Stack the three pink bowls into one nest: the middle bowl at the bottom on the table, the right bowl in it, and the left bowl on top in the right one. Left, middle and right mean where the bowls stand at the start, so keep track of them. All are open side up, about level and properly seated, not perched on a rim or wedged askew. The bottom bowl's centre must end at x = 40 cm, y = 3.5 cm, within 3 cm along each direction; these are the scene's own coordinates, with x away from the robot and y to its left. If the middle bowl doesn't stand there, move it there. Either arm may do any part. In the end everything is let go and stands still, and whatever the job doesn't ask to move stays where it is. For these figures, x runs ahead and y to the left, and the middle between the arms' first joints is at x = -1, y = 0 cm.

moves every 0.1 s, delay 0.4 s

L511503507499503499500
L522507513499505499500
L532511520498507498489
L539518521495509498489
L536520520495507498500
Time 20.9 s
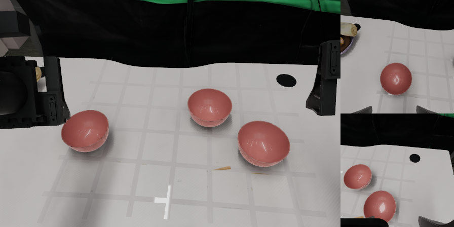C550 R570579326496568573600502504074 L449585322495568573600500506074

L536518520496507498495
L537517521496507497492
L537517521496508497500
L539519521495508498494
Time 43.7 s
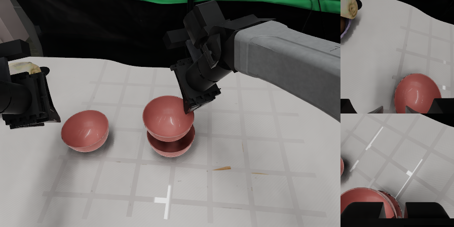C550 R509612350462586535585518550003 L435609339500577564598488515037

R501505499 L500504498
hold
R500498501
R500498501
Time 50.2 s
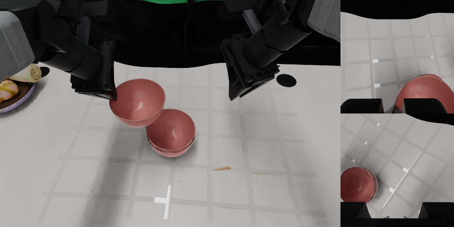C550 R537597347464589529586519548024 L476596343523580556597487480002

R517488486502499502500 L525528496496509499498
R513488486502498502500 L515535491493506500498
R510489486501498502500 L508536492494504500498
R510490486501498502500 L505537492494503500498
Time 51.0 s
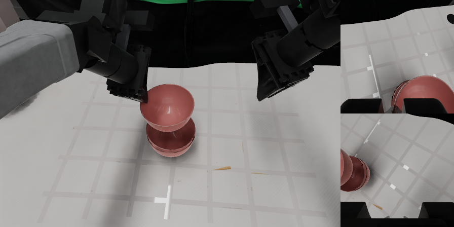C550 R549594344464588529585519548024 L490602345532578554593486466002

R505491488 L505525492495503499498
R507491487 L504527492495502500498
R508491487 L504529491494502500498
R506491488 L504526491494502500498
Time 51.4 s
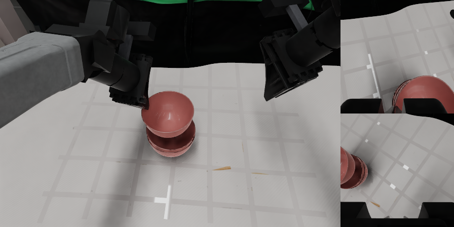C550 R552594343464588530585519549024 L490606345532579553593485466002

R503491489 L504523491494502500498
R500492489 L504520492495502500498
R499492489 L504519492495502500498
R499492490 L504519492495502500498
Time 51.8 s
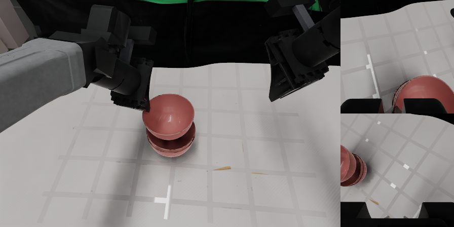C550 R555593342463588530585519549024 L490609345533578553593485465002

R499492490 L504519491495502500498
R499492493 L504516493495502500498
R500495496 L504510495497502500498
L502503498
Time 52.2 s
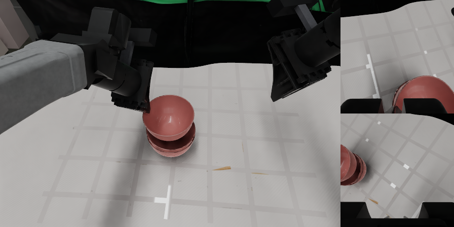C550 R555593342463588530585519549024 L490610345533579553593485465002

R500503499 L501500498
R500503500
hold
hold
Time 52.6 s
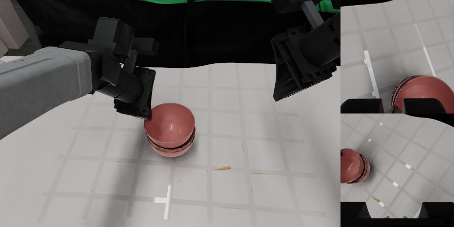C550 R555590340462587531585519550024 L491614343533581549592484465002

hold
L501500499500500500522
L501500499500500500522
L501500499500500500518
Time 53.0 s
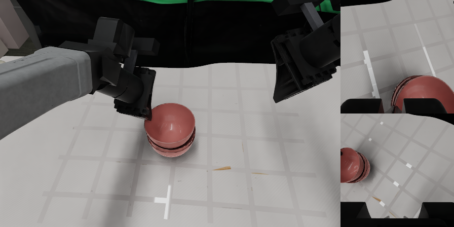C550 R555591339462587531585520550024 L491614343533581549592484464002

L498498501
L498498502
L498498502
L498498502
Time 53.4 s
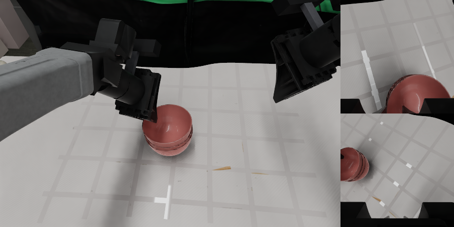C550 R555591339462587531585520550024 L491615342534581548592483464026

L498490502
L498483502
L498467502
L500449507504499499500
L495433509507499498500
L488425505508499498500
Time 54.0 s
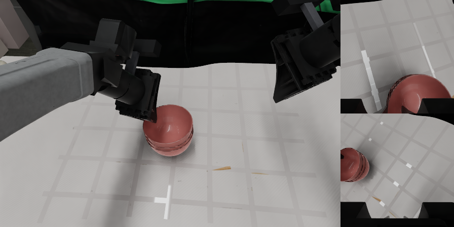C550 R555591339462587531585520550024 L491615341534582547592483464024

L476429495509499498500
L467433490510499497500
L464443489510499497500
L469452492509500498500
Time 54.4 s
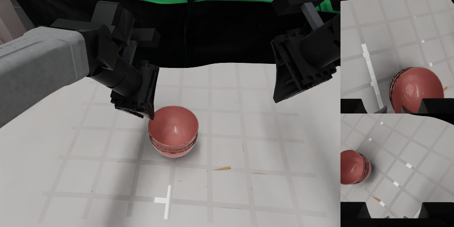C550 R555591339462587531585520550024 L490606338532585542592482465024

L482465497508501498500
L492475502507501499500
L496479504506501499500
L496480504506500499500
